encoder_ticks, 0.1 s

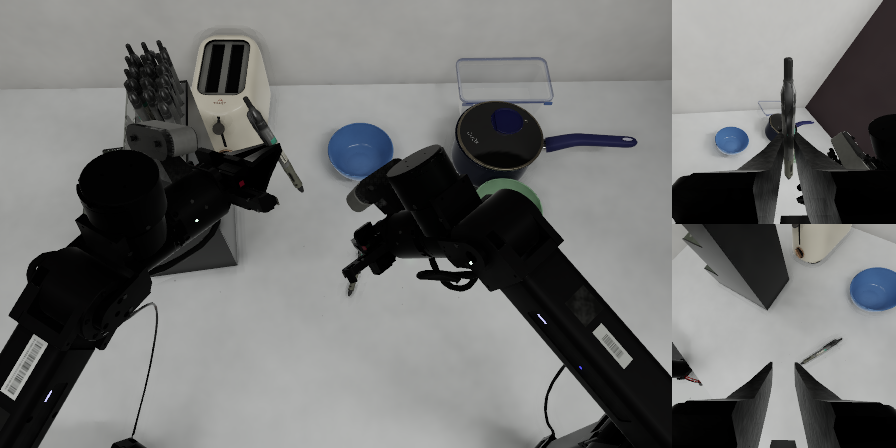R joints 40 91 108 -68 -9 5, 291 -30 270, 32 52 -79, 65 -73 -21, 21. L joints -30 72 90 -29 12 -25, 330 77 418, 73 -65 -22, -51 -72 47, 9. Camera 0 0 902, 44 1 -90, 0 -100 -1
2505,3087,3273,1271,1950,2105,21,1711,2872,3068,1722,2182,1761,9

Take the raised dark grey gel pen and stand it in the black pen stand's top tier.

2504,3118,3269,1255,1970,2173,22,1777,2891,3148,1647,2247,1850,0
